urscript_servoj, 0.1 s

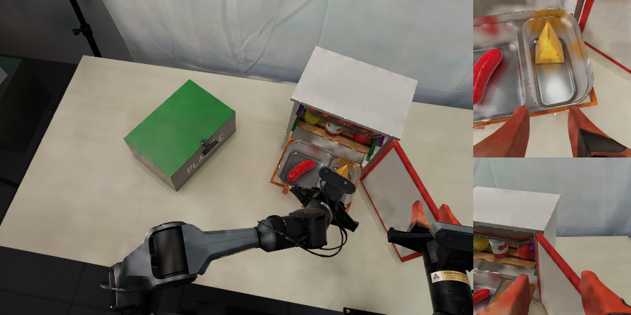R joints 8 32 -43 -3 34 2, 220 -293 356, 95 -2 -30, -2 -100 3, 40. L joints -70 114 -95 33 48 -58, 278 -141 179, 57 -31 -76, -45 -89 3, 29. Camera -19 33 970, 42 7 -90, 17 -99 0
servoj([0.1417, 0.5552, -0.7543, -0.0478, 0.5957, 0.0359]) # right
rq_move(151) # right
servoj([-1.2159, 1.9922, -1.6655, 0.5728, 0.8394, -1.0036]) # left
rq_move(180) # left

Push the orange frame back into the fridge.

servoj([-1.2650, 1.9907, -1.5660, 0.6853, 0.7839, -1.1632]) # left
rq_move(179) # left
